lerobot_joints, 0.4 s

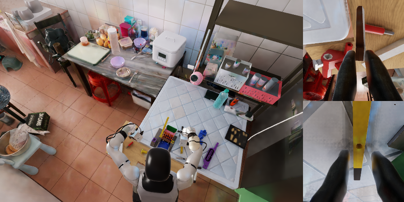R joints -88 -41 95 53 -48 -52 18, 364 -186 34, 24 3 -97, 9 100 5, 28. L joints -103 67 -110 13 -10 -1 -68, 304 202 80, -1 9 -100, -87 49 5, 12. Camera -139 36 1199, 57 3 -82, 8 -100 2
{"right_j1.pos": -87.9, "right_j2.pos": -41.1, "right_j3.pos": 94.5, "right_j4.pos": 53.0, "right_j5.pos": -48.5, "right_j6.pos": -51.7, "right_j7.pos": 17.6, "right_grip.pos": 33, "left_j1.pos": -102.6, "left_j2.pos": 66.9, "left_j3.pos": -109.7, "left_j4.pos": 12.9, "left_j5.pos": -10.5, "left_j6.pos": -1.4, "left_j7.pos": -68.0, "left_grip.pos": 15}

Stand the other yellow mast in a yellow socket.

{"right_j1.pos": -86.7, "right_j2.pos": -37.6, "right_j3.pos": 96.0, "right_j4.pos": 58.8, "right_j5.pos": -50.6, "right_j6.pos": -52.1, "right_j7.pos": 13.6, "right_grip.pos": 31, "left_j1.pos": -101.9, "left_j2.pos": 82.6, "left_j3.pos": -113.3, "left_j4.pos": -17.0, "left_j5.pos": -10.5, "left_j6.pos": 24.0, "left_j7.pos": -60.4, "left_grip.pos": 0}
